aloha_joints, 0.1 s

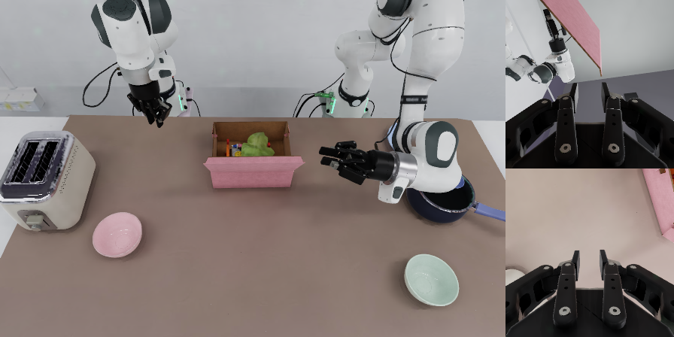R joints 52 -35 -34 -139 -19 108 -123, 385 -313 202, 1 -1 -100, 44 90 -1, 28. L joints 1 19 -2 -113 -93 79 -39, 569 155 281, -6 -98 18, 98 -3 18, 34. Camera 1052 -32 900, -58 1 -81, 0 100 2
[0.019, 0.336, -0.041, -1.973, -1.625, 1.375, -0.680, 0.39, 0.903, -0.608, -0.588, -2.434, -0.339, 1.892, -2.144, 0.32]

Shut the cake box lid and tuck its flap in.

[0.009, 0.350, -0.056, -1.988, -1.683, 1.407, -0.754, 0.38, 0.903, -0.608, -0.588, -2.434, -0.339, 1.892, -2.144, 0.32]
